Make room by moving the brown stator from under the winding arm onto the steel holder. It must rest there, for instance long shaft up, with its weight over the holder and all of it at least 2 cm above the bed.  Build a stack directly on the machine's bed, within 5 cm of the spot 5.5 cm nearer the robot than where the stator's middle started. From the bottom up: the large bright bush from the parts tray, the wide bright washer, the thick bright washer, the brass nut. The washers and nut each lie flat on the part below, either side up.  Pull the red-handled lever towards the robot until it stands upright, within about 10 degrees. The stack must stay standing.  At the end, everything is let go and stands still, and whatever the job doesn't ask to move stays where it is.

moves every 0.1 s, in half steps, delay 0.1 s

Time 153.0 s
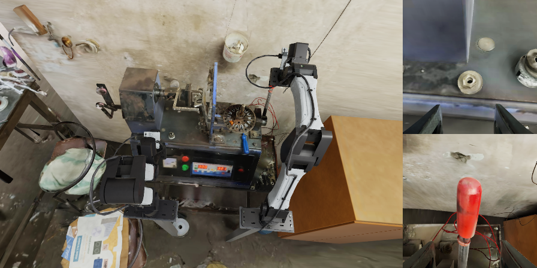C561 R582676414506577564600500491054 L450731367501561579600496502044

L501486540510500501500
L503496534
L502496528
L503496524504500501500
L501498520502500500500
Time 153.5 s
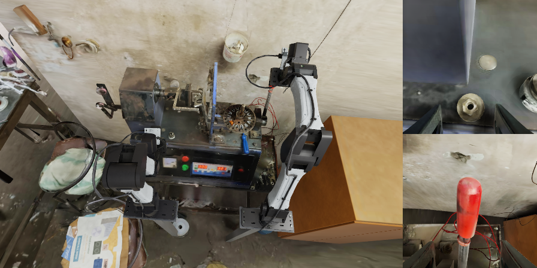C561 R582676414506577564600500491054 L450731371501559581600496502044

L500502518498500500500
L502506514
L504506512
L503506508
L503500510
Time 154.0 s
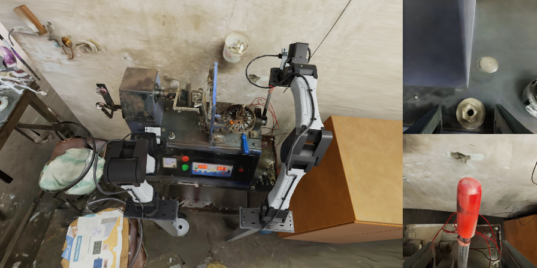C561 R582676414506577564600500491054 L450732373501560580600496502044

L503500510
L503500510
L503500508
L503500508
L503500508
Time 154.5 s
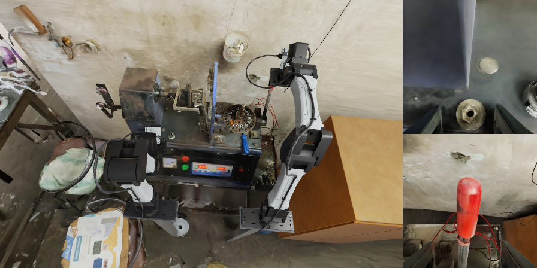C561 R582676414506577564600500491054 L450732373501559580600496502044

L503498508
L503498508
L503498508
L503500508
L503500508
L503500508
L503500506
L501500506
L501500506
L501500506
L503500506
L501500506
L501500506
L501500506
L503500506
L503500506
L501502504
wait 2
L502502502498500500495
L502502502498500500495
L500502502498500500493
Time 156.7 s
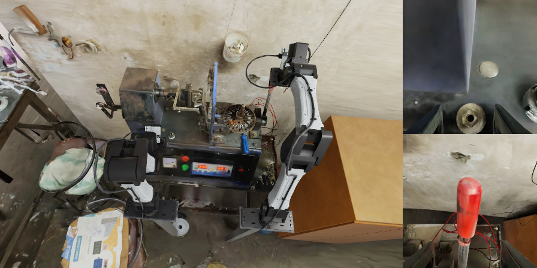C561 R582676414506577564600500491054 L450732374501559581600496502042

L500504500498500500493
L500504500498500500493
L500502500498500500493
L500502500498500500493
L502502500498500500493
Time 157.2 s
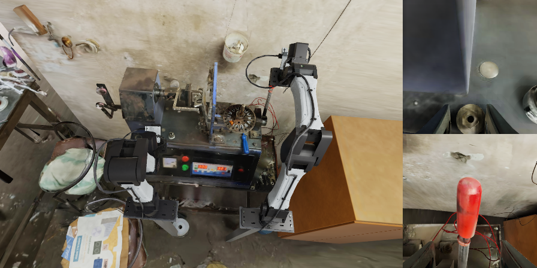C561 R582676414506577564600500491054 L450732374501559581600496502029

L502502500498500500493
L500502502498500500493
L500502502498500500493
L500500502498500500493
L500502500500500500495
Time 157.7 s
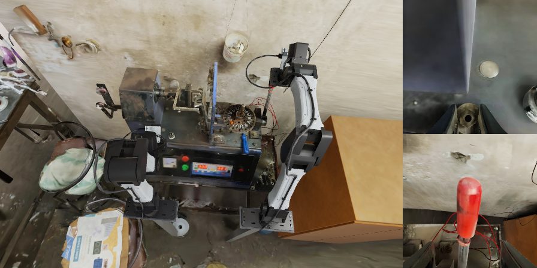C561 R582676414506577564600500491054 L450732374501560580600496502020

L500500500500500500495
L500488500504500499506
L502476500508500501500
L502464488508500501500
L502460471
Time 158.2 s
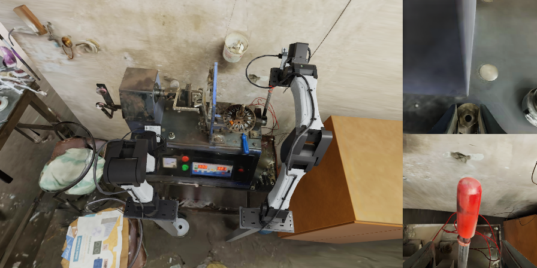C561 R582676414506577564600500491054 L450729375501557582600496501019

L501466447498500500500
L500480429488500500500
L515490429486504500500
L529498435486510500500
L540512454490516499500
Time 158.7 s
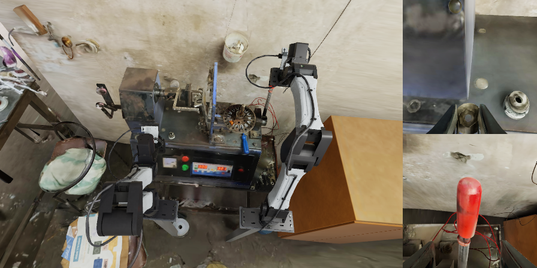C561 R582676414506577564600500491054 L451716369502550587600496500019

L539520472494516501500
L533520487498514500500
L532506496504514499500
L523492503508510499500
L519488507508508501500
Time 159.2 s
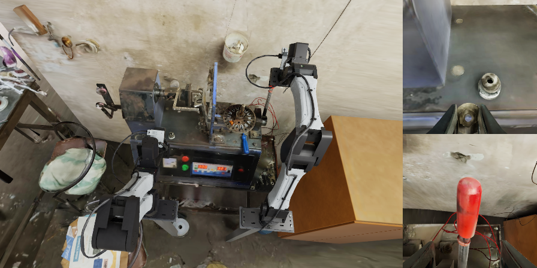C561 R582676414506577564600500491054 L458718365510552585599496491019

L517496510506508501500
L518500512504508501500
L518496514504506499500
L520490515506506499500
L518486516506506499500
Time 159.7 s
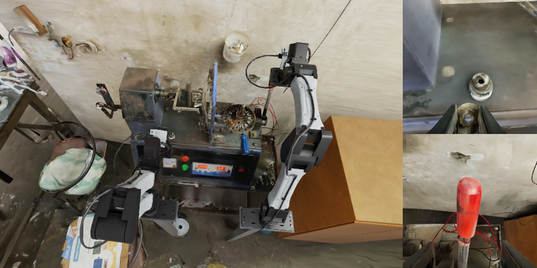C561 R582676414506577564600500491054 L461720366513553584599496487019

L510482517508502499500
L506478515510500499500
L506478513510500499500
L504480512508500499500
L501482510506500499500
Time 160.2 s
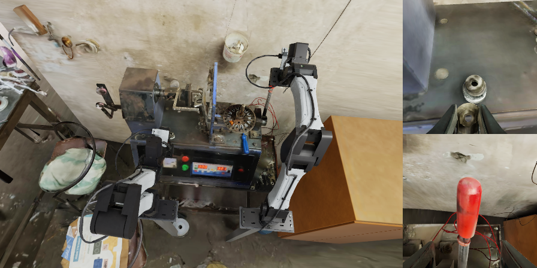C561 R582676414506577564600500491054 L462720366515553584599496485019

L501484510506500499500
L501482510506500499500
L503484510506500499500
L503484510506500499500
L501484510506500499500
L501484510
L501484510
L503484510
L503484510506500499500
L501484508
L501486508
L501488508
L501486508
L501488506
L501488506
L501488506
L501488506
L501488506
L501488506
L501488506
L501492504
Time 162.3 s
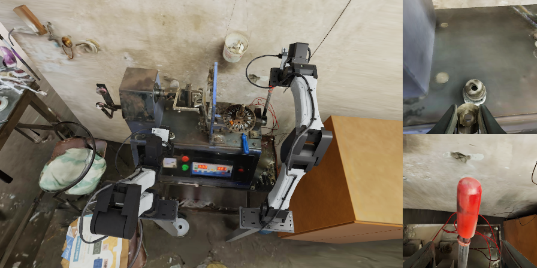C561 R582676414506577564600500491054 L462718367515551585599496485019

L500496502
hold
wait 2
L504504512
L509508521496500501500
L512512531
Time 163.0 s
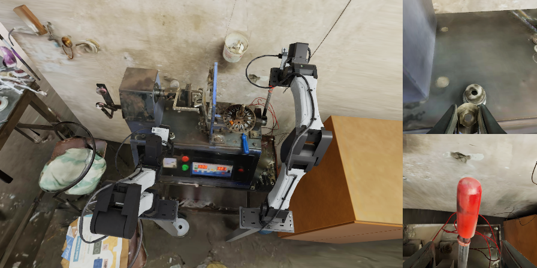C561 R582676414506577564600500491054 L463718368515551585599496484019

L513510533496502501500
L511512533496500501500
L510512531496500501500
L507508521
L504512516496500501500
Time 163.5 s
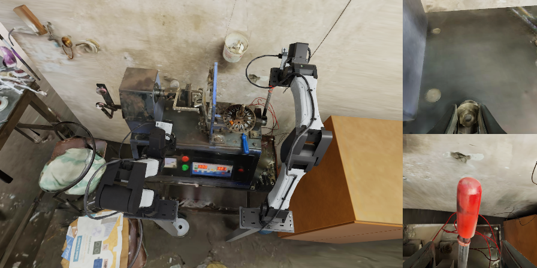C561 R582676414506577564600500491054 L465720375517554583598496482019

L504518512494500501500
L503520510494500501500
L501522504492500503500
L500520502492498503500
L500518500494498503500
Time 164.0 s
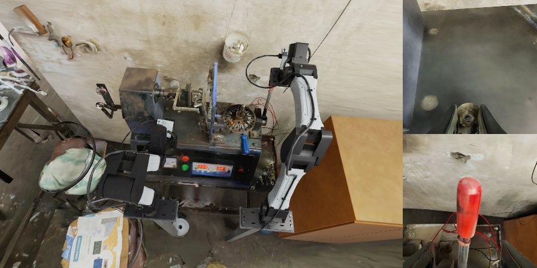C561 R582676414506577564600500491054 L466722378517555582598496483019

L500522498492500503500
L497524494492498501500
L497524494490498501500
L497524496492498501500
L497520496492498501500
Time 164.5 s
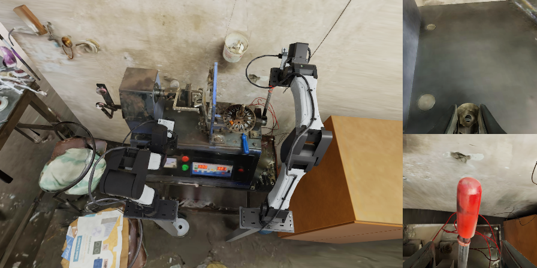C561 R582676414506577564600500491054 L466724378517557580598496482019

L497520494492498501500
L497514494
L497514494
L497514492494498501500
L497516492494498503500
L497516492494498501500
L497516492494498501500
L497516492494498501500
L497516492494498501500
L497516492494498501500
L497514492
L497510494
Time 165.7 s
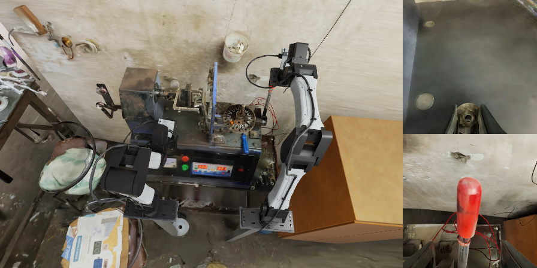C561 R582676414506577564600500491054 L466725378517558580598496482019

L497508494
L497508494
L497508494
L497508494
L497508494
L497508494
L497508494
L499506494
L499506494
L499506494
L499506496
L499504496
L499504496498500500525
L499504496498500500525
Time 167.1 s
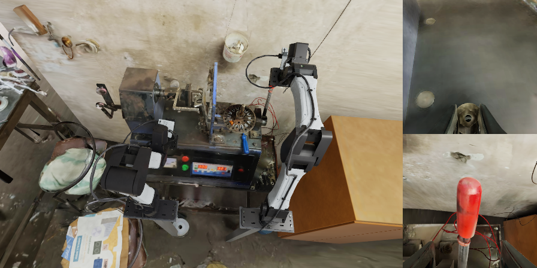C561 R582676414506577564600500491054 L466726378516559579598496483024

L499504496498500500515
L499504496
L499504496
L499504496
L498480484
L496456474
R501510508 L493434465
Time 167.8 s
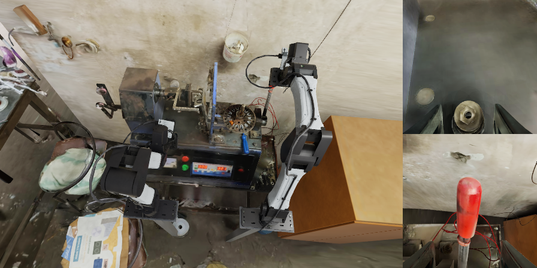C561 R582676414506577564600500491054 L466724377516560579598496483043

R500522518 L490434459
R501528524 L482454444486502504500
R502536528 L475462435478504505500
R502538528 L471460433476506505500
R502536526 L468456432475508506500
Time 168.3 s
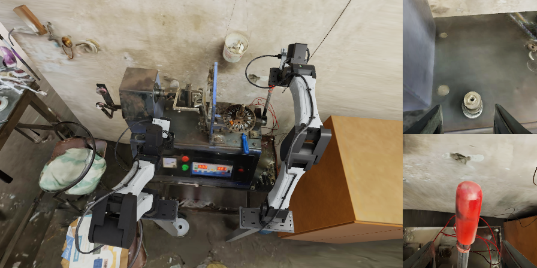C561 R582679416506577564600500491054 L462709369515558580599497484043

R502532526 L472460429472512504500
R504530526 L474462429470514504500
R504532526 L471458439472510502500
R502534526 L471450448472506502500
R502532526 L470444456474500502500
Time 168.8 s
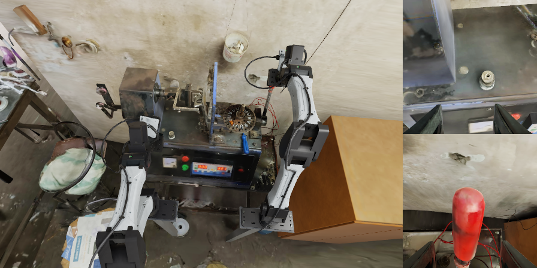C561 R583684420506577563600500491054 L452696359512568573599497487043

R501524522 L481456464480502501500
R503520522 L486462472482502500500
R501516520 L487474476482502498500
R503514520 L486468484486500498500
R500512518 L486464488492500499500
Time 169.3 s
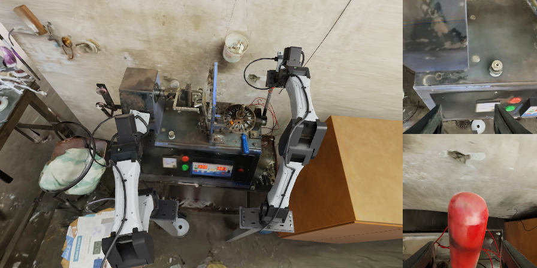C561 R583687421506578563600500491054 L447688356508574566600497491043

R502510518 L492468489
R500506518 L495472491496502499500
R502506516 L497472492
R500506516 L497474494498504498500
R502506516 L495474495498502500500
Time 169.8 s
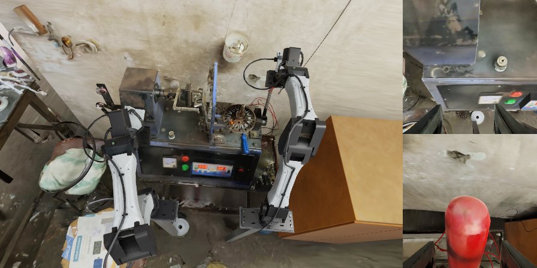C561 R583689423506578563600500491054 L444685354506578562600497494043

R502506516 L495472497
R502506514 L498474498
R500504512 L500482498
R500502512 L504486497
R502502512 L504486497
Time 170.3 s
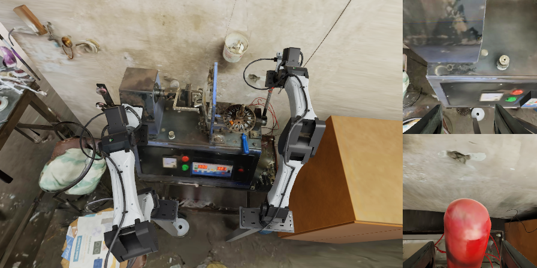C561 R583689423506577563600500491054 L443683354505579561600497495043

R502504512 L504486499
R502502512 L504486499
R500504512 L504484501
R500504512 L504484501
R499504510 L504484501
R501504510 L504484501
R501504510 L504484501
R501504510 L504486501
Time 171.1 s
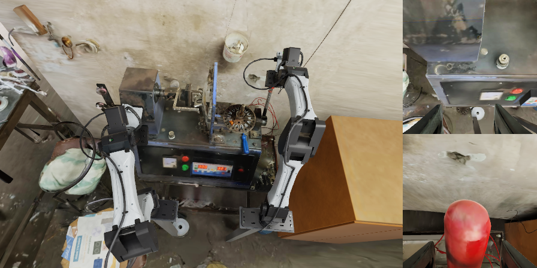C561 R583689423506577563600500491054 L443682354506579561600497495043

R499504510 L502492500
R499504510 L502496500
R501504510
R501504510
R501504510
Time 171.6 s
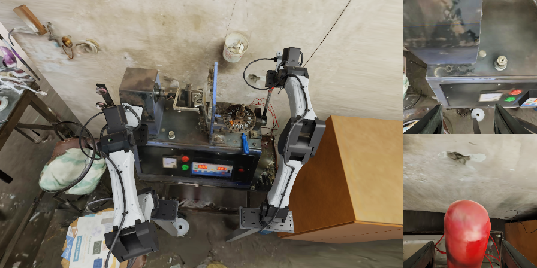C561 R583689423506577563600500491054 L443681354507579561600497493043

R499504510
R499504510
R501504510
R501502508
R501500508
R501500508
R499500508
R499500508
R501502508
R501502506500500500494
R501502506500500500494
R499502506500500500488
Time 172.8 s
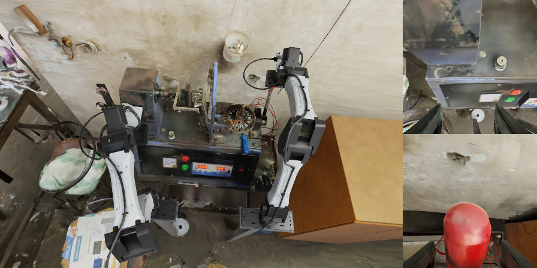C561 R583689424506577563600500491052 L443681354507578562600497493043

R499504506500500500488
R501504504500500500488
R501506504500500500488
R501504504500500500488
R499504504500500500488
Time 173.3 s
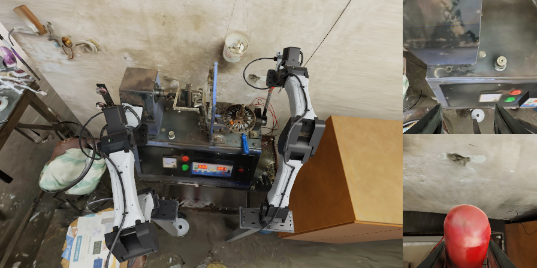C561 R583689424505577564600500492030 L443681354507578562600497493043

R501506504500500500488
R501506504500502498488
R503506504500500498494
R503504504500500498494
R502488486514500496494
